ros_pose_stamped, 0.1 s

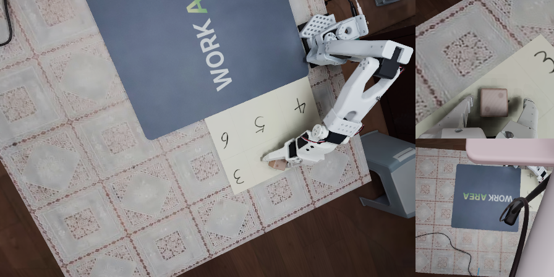R 171 218 26, 34 43 -84, 79 -62 1, 55. Camera 398 -40 622, -15 21 -97, -90 38 22
pose: {position: {x: 0.1706, y: 0.2182, z: 0.0260}, orientation: {x: -0.861, y: -0.421, z: -0.259, w: 0.122}}
gripper: {position: 0.0550}

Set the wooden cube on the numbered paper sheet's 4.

pose: {position: {x: 0.1704, y: 0.2194, z: 0.0249}, orientation: {x: -0.876, y: -0.429, z: -0.199, w: 0.091}}
gripper: {position: 0.0556}
